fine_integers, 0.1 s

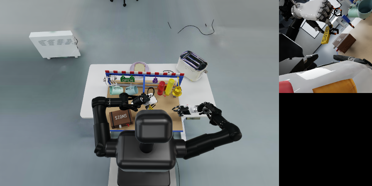R 327 -218 207, -4 100 4, 64 6 -76, 30, tips -44 118 188, -51 176 199, -51 123 149, -71 125 142, -93 128 136. L 336 -32 220, -31 5 -95, 74 -61 -27, 37, tips -1 132 172, 4 193 184, 17 140 131, 32 150 122, 53 158 115. Camera -172 33 1299, 51 1 -86, 3 -100 0
32664,-21806,20706,-14468,-5636,-5207,3015,-4421,11824,18787,-5111,17618,19889,-5114,12314,14864,-7143,12450,14195,-9272,12812,13576,33627,-3180,22035,-26384,-12845,3852,3670,-79,13181,17176,421,19262,18379,1656,14015,13124,3193,14953,12164,5256,15841,11515

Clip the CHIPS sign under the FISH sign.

31880,-20169,20379,-14120,-3946,-5059,3763,-4420,11832,18786,-5111,17596,19888,-5114,12314,14863,-7143,12450,14194,-9271,12811,13576,33517,-3279,21951,-26388,-12836,3977,0,-79,13179,17176,423,19251,18379,1656,14015,13124,3193,14953,12164,5252,15838,11506
